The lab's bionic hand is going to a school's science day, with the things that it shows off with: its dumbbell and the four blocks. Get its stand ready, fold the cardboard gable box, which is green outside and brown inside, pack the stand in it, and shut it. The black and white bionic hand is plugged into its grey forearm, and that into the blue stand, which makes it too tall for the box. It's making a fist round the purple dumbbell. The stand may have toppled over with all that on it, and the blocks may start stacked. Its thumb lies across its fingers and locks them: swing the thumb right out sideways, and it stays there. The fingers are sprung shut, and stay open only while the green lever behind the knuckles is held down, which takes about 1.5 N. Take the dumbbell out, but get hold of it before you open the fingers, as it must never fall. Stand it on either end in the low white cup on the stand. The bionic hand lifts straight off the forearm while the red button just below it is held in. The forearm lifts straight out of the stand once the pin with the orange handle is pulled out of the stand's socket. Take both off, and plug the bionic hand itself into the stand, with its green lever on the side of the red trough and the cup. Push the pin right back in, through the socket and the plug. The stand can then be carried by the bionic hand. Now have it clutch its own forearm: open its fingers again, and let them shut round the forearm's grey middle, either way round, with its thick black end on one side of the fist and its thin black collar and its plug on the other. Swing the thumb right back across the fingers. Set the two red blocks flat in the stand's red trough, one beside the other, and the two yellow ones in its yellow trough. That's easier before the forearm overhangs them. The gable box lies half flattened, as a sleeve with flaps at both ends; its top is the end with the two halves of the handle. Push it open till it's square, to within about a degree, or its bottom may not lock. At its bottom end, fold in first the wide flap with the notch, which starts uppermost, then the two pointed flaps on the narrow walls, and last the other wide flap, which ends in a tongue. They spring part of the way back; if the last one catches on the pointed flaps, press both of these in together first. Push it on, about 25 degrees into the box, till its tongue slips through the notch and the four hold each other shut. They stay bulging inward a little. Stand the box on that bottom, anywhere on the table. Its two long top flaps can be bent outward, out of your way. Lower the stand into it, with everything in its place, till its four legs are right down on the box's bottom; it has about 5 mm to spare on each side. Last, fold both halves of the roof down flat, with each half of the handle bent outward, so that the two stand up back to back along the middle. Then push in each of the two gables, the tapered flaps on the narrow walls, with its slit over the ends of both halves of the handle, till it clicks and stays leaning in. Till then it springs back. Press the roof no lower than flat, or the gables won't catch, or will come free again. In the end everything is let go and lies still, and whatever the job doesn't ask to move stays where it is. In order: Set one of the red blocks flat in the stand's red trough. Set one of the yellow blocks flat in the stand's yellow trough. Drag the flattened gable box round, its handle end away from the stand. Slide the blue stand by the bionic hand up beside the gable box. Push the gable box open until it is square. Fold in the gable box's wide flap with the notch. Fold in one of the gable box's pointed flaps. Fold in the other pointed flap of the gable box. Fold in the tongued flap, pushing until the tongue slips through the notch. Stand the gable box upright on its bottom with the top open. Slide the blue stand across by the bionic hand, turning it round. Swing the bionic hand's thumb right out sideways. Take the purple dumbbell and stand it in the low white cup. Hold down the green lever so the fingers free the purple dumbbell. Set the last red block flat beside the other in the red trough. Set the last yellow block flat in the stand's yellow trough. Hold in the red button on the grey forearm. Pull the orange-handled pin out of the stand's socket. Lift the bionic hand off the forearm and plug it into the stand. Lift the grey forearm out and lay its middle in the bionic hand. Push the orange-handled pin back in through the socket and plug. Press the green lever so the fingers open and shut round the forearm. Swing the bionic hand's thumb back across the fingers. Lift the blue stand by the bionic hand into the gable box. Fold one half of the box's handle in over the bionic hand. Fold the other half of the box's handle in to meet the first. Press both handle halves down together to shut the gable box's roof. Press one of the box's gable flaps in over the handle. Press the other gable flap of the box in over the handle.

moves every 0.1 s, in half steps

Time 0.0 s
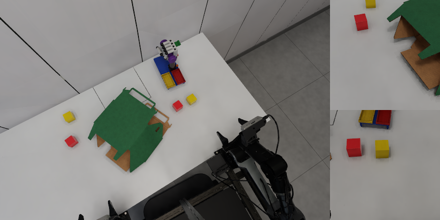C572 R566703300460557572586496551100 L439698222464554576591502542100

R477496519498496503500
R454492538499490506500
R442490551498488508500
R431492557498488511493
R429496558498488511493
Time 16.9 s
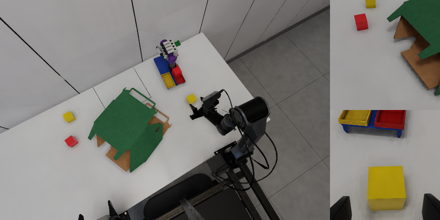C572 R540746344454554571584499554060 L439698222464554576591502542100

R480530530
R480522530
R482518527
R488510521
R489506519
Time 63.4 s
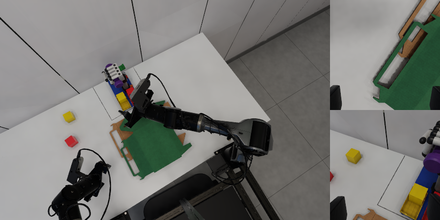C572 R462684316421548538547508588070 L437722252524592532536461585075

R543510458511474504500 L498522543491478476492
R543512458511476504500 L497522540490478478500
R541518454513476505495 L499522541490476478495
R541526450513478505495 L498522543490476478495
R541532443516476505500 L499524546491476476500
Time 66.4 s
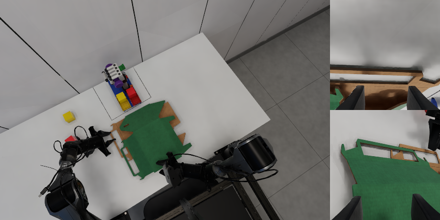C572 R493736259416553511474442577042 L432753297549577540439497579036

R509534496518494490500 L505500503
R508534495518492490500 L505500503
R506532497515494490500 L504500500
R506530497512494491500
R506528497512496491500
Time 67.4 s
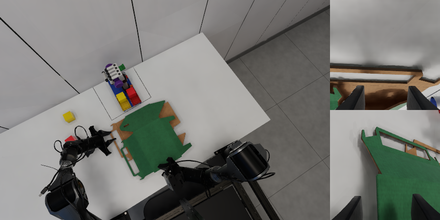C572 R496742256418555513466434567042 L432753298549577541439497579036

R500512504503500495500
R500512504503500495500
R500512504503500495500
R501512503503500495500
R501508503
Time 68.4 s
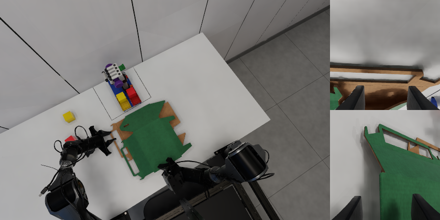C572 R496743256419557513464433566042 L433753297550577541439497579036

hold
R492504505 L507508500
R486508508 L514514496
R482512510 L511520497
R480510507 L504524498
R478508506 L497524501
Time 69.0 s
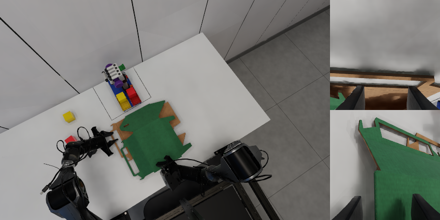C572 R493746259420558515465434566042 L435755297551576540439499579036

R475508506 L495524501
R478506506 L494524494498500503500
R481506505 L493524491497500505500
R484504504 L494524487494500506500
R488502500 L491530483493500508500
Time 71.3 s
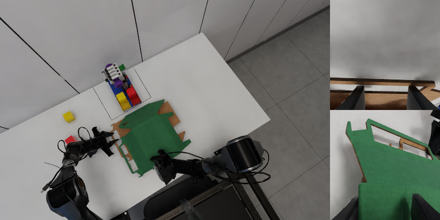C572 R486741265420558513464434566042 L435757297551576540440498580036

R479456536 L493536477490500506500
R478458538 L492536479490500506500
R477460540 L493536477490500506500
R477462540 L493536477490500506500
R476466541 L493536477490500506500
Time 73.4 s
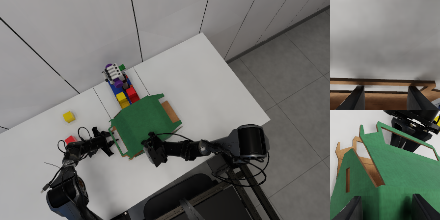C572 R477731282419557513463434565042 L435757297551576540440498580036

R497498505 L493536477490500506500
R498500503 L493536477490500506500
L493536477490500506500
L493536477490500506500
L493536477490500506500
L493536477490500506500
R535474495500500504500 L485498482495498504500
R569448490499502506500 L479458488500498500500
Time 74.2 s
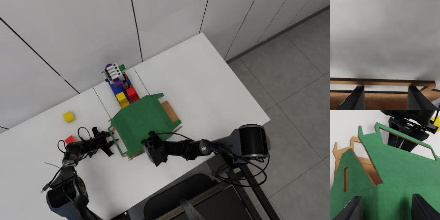C572 R478728282418556514466433566042 L434757297551576540440498580036

R586424504499504518494 L469428474504504505500
R587418519497506528494 L459402467510510511500
R578422530496508535494 L474400478517520519500
R570420539494510541500 L492412486520526526500
R563424547493512543494 L507426500522530529504
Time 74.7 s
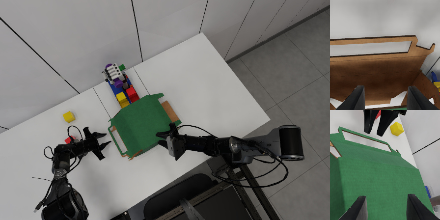C572 R494710289409536520487429569032 L430740293548577542447487584037

R559428549492514542495 L515432506526532531500
R552442554492514537492 L518440508524532530500
R544454559491516532494 L515446509522530529500
R536468549490512524500 L509456508520524526500
R527482553484510519494 L507458511521522524500
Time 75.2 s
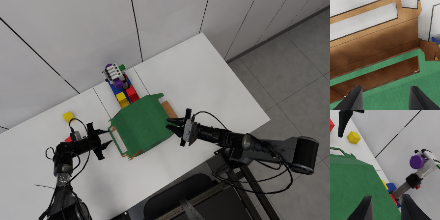C572 R502698303406515531514434574022 L435730294544579543468469590039

R522494562480510514494 L506458513521522524500
R516502563479510511500 L506458513520522526500
R506516564474506505494 L505456515521524527506
R497524568470502503495 L507454516523524528506
R494526557471500502500 L505458515521522527500
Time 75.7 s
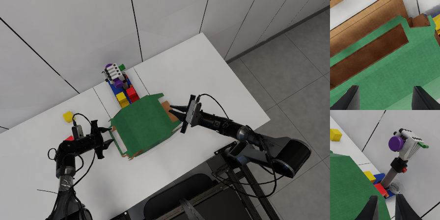C572 R505699319408515536524448582013 L439723295542579544487457589045

R487534553468494500500 L507458516521522527500
R484542555463492499500 L509456517523524528500
R485538545468492500500 L504460516521522527500
R483544541469490498495 L506458517521522527500
R479548543469488498495 L508456518523524528500
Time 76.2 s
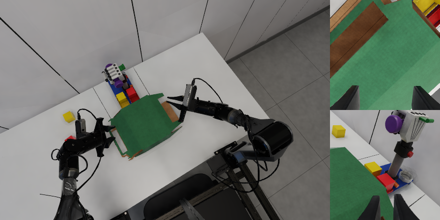C572 R502707331407523529521467592009 L443717296540579546508447585045

R480544537472488497500 L504460516522520525500
R478548538472486497500 L506462517522522525506
R476552541470484499500 L507462520521522527506
R478550538473486498500 L505464519521522527500
R476554537473484498493 L506464517522520525500
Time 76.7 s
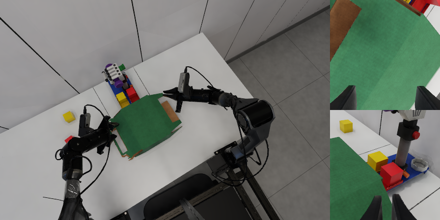C572 R498716342405528516513486598004 L447712298537580548528441576051

R471558537474482496493 L506464517522522525500
R469560540474480496500 L508462518522522525500
R480542523483486497500 L513460522523526528505
R491522504489492498500 L516460524526530531505
R496508491496494500500 L518460525526534534505
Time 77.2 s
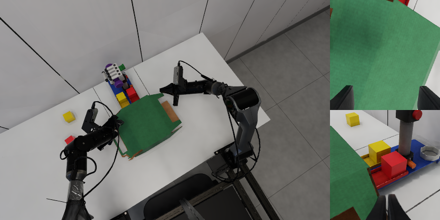C572 R494725349405531505505499600000 L452708300536580549549439563056

R496502491 L520462526528536535500
R498504492 L520464526526536534500
R498504492 L521468527526536534500
R500504493 L521472527526536534505
R500502493 L521476527525536533505
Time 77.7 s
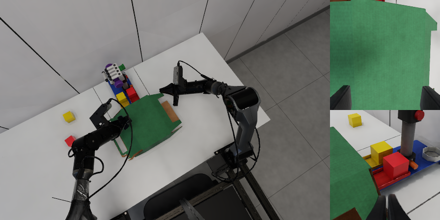C572 R494725349405531504504500600000 L458704303534580550574445539061

R499502495 L523484528525536533505
R499504495 L525490529522536534500
R500502496 L524498530520536533500
L524500530520538533500
L524504530518538532506
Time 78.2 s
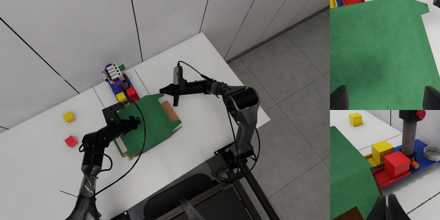C572 R494725349405531503503500600000 L466705306532582548590458512066

L526506531518538532506
L527512532517538534505
L528518531516538532500
L528524531516540532500
L528526531514540531500
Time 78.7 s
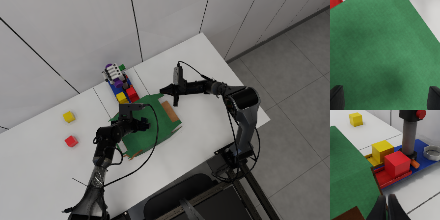C572 R494725349405531503503500600000 L473712309529585544596476483072

L527528532515538530506
L524526530512534526506
L518520529513528522500
L514512527513522517500
L511506525512518514500
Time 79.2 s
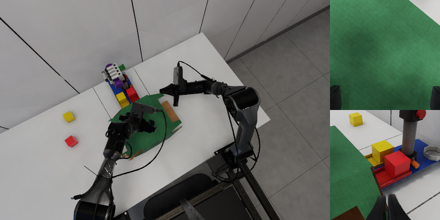C572 R494725349405531503503500600000 L478719311526588539592490463077

L509504524512514512500
L506502522510512511500
L506502522511512509500
L506500522511512509500
L507500523511512509500
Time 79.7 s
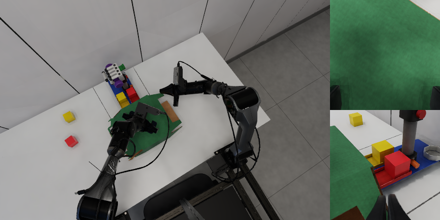C572 R494725349405531503503500600000 L480723312524589538589495455077

L504496521510508506500
L500490519509504505500
L499488518510502503500
L499486518510502503500
L498486515508502502500
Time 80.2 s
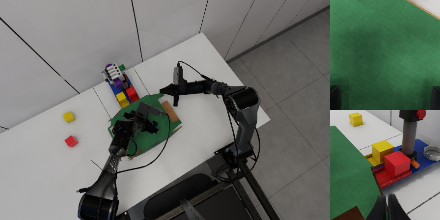C572 R494725349405531503503500600000 L481723312524589538588497453077

L498488515509500501500
L499490513509500501500
L499492509
L500496504
hold
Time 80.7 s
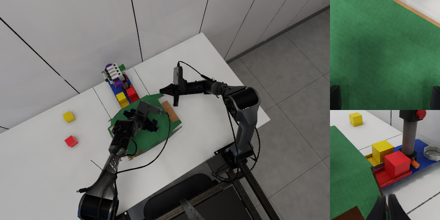C572 R494725349405531503503500600000 L480722314523588541588499452077

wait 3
L498512492495500501500
R500500500502502501500 L496524486492502502500
L495536481489502503500
L494546475486502504500
R500498504 L494552475484500504500
R499496506 L493554477484500504500
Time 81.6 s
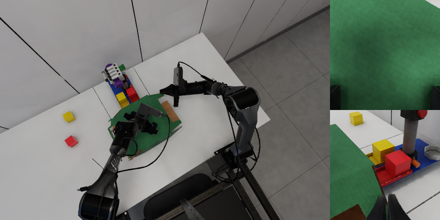C572 R494726348405531503503499600000 L480727312522590537587498451077

R498498503 L493552477484502504500
L492558474482502503500
L490560473482500503500
L490566471479500504500
L489570468476500505500
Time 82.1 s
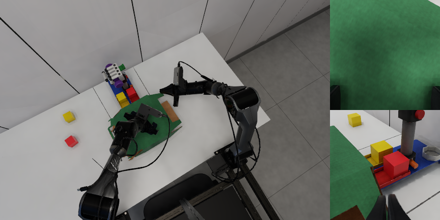C572 R494725349405530504504499600000 L480727312522590537587499450077

L488574465475500504500
L488576465475500504500
L487580462474500505500
L487584460471500506500
L486590457468500507500
L485588459469500505500
L487588460469500505500
L487586460471500506500
L487586460471500506500
L487586460471500506500
L487586460471500506500
L487586460471500506500
L487586460471500506500
R494522494 L487586460471500506500
R490544489 L486586461471500506500
R479562485 L486586461471500506500
R473568482 L485586463471500506500
R467564478 L485586463471500506500
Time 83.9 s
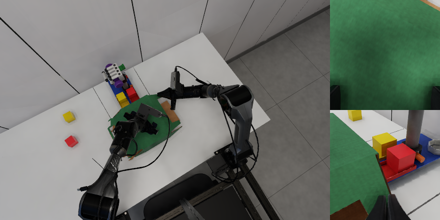C572 R490733347405530505504498600000 L480727312522590537587499450077

R464562474 L485586463471500506500
R461558468 L486586461469500505500
R459554464 L486586461469500505500
R472538472 L486586461471500506500
R486524480 L487586460471500506500
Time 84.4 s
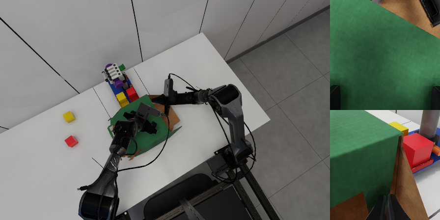C572 R483742342405531506505498600000 L479727313522590538587499450077

R495514488 L487586460471502506500
R497510489 L489586459469500505500
R497508489 L488586458469500505500
R497508489 L487586460471502506500
R499506490 L488588458471502506500
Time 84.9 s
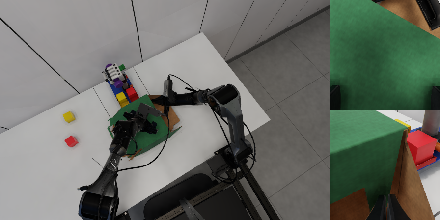C572 R483743342405531505505499600000 L479727313522590538587499450077

R500504493 L488588458471502506500
R525502513499498497500 L487586460471502506500
R550502530500498496500 L487586460471502506500
R564502538499498495500 L488588458471502506500
R570500555499502495500 L488586458471502506500
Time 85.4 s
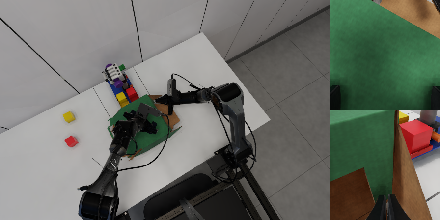C572 R489745344406533503503499600000 L479727313522590538587499450077

R567496563500502496500 L487588460471502506500
R558494562 L487586460471500506500
R536498573 L487586460471502506500
R517502577 L488586458471502506500
R504502579501500503500 L488586458471500506500
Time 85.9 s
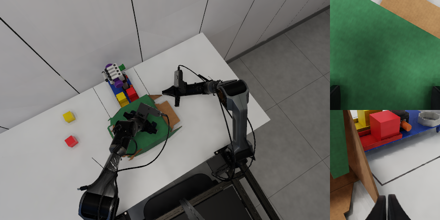C572 R496745357406534503503499600000 L479727313522590538587499450077

R505500559 L487586460471502506500
R494502526 L488588458471502506500
R485504505 L488586458471500506500
R479504499 L487586460471500506500
R478504498 L488588458469502505500
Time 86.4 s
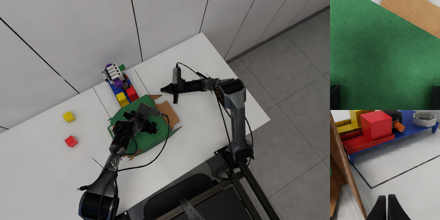C572 R494747359406533502502500600000 L479727313522590538587499450077

R482502503 L488586458471502506500
R487504506 L488586458471500506500
R491506507501506498500 L488586458471502506500
R491508507501506498500 L488586458471500506500
R490510506501506498500 L489586459469500505500
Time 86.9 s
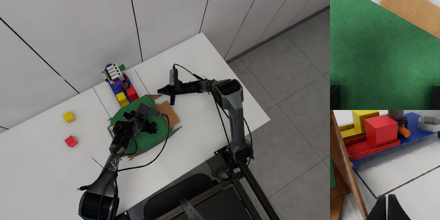C572 R490747357405532501501500600000 L479727313522590538587499450077

R496508507 L488588458471500506500
R499506509501506498500 L488586458471502506500
R505504512501506498500 L488586458471502506500
R506504513502506497500 L488586458469500505500
R506504513 L488586458469500505500
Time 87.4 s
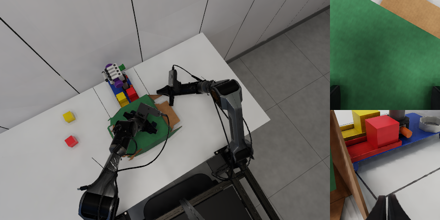C572 R489747357405531502502499600000 L479727313522590538587499450077

R505504512 L488586458471500506500
R505502512 L488588458471502506500
R504500509 L488586458471502506500
R503498506 L489586459471500506500
R501496505 L488586458471502506500
